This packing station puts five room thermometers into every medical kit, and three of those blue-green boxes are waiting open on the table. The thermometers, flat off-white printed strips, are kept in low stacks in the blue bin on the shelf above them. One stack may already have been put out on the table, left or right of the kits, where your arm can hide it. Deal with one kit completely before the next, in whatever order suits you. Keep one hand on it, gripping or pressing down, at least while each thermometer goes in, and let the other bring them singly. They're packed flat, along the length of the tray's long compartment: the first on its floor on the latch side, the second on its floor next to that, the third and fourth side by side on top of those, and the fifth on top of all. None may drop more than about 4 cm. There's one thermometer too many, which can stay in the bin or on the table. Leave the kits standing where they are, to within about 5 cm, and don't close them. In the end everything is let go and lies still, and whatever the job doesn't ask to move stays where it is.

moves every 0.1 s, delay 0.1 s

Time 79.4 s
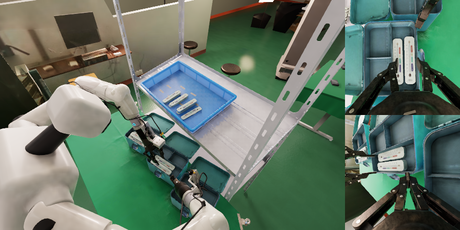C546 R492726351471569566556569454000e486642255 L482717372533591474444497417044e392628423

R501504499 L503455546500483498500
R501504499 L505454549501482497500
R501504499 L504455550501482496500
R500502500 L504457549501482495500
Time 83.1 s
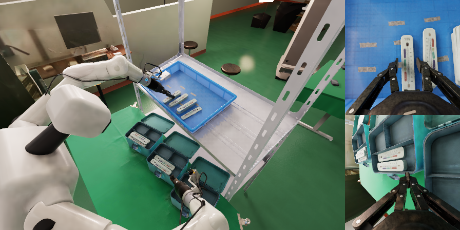C546 R492726351471569566556568453000e486641255 L498682473551578535559497420040e389613422

L501500499500500500485
L500500499500499500491
L500500499500500501491
L500500500500500500491
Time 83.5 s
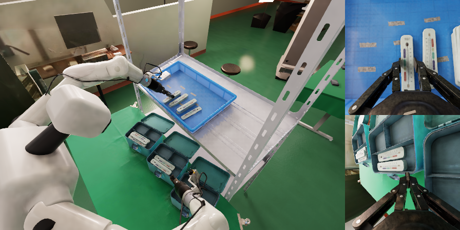C546 R492726351471569566556568453000e486641255 L498682473551579535560497420030e389613422

L500491499500501500490
L499482499
L508467491500506501490
L518459481500512502490
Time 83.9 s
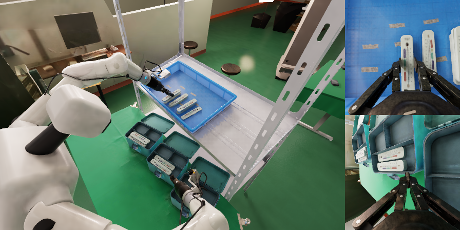C546 R492726351471569566556568453000e486641255 L498678472551579534557498418030e390611421

L511462458499514501490
L500472436498516502490
L485480436499518504490
L476485443500517503490
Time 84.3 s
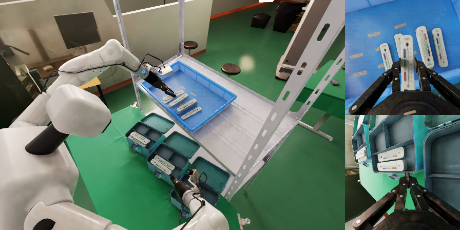C546 R492726351471569566556568453000e486641255 L500666453554582521537500407030e390603417

L474494442500517503490
L473500443500516503490
L477509442500516503490
R500501500 L480516441500517503490
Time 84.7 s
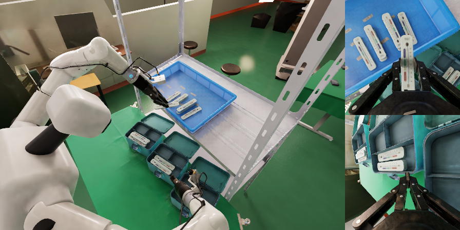C546 R492726351471569566556568453000e486641255 L491664430554584509515501401030e381600422

R500502499 L485528444499517504490
R500503499 L489536446499517504490
R501503499 L494544449499517504490
R501504499 L498548451499518505490
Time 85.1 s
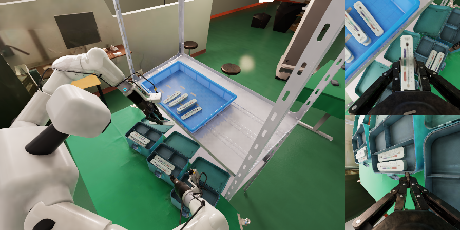C546 R492726351471569566556568453000e486641255 L484675406550587496489502401030e379604425

R501504499 L501553454499518505490
R501504499 L502556454499518504490
R501504499 L502559459499517504490
R501504499 L503561462499517504490
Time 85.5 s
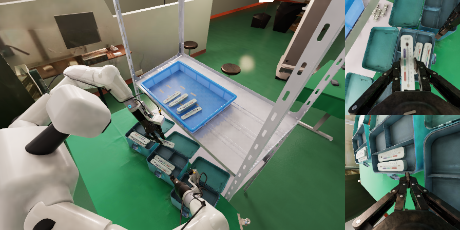C546 R492726351471569566556569454000e486642255 L485698386541589482460500408030e387617425

R501504499 L504554471499514503490
R501504499 L503548476499511503490
R501504499 L503533486499506502490
R501504499 L501522491
